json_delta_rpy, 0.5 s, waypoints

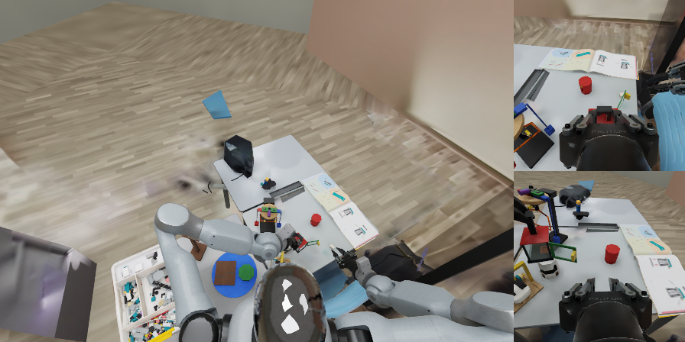R 389 -306 180, 73 27 -62, 40 -91 8, 27. L 416 -129 246, 45 -54 -71, -76 -64 0, 27. Camera -56 63 1292, 64 2 -77, 5 -100 1

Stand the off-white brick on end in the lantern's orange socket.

{"right": {"position": {"x": 35.5, "y": -20.1, "z": -35.1}, "rotation": {"roll": -9.1, "pitch": 16.2, "yaw": 7.1}, "grip": 0.28}, "left": {"position": {"x": 5.5, "y": -5.0, "z": 0.4}, "rotation": {"roll": 0.3, "pitch": 0.1, "yaw": -11.3}, "grip": 0.00}}
